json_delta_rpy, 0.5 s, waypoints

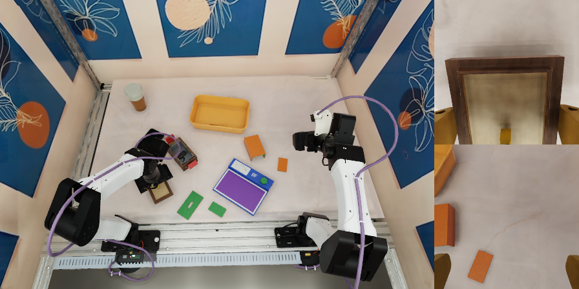R 295 -334 201, 70 7 -71, 8 -100 -1, 90. L 208 232 39, 13 8 -99, 48 -88 -1, 76. Camera -172 -12 961, 51 0 -86, -2 -100 -2

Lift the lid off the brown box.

{"right": {"position": {"x": 0.0, "y": 0.1, "z": 0.0}, "grip": 0.97}, "left": {"position": {"x": 3.4, "y": -1.6, "z": -19.3}, "rotation": {"roll": 0.6, "pitch": -1.3, "yaw": -0.3}, "grip": 0.75}}
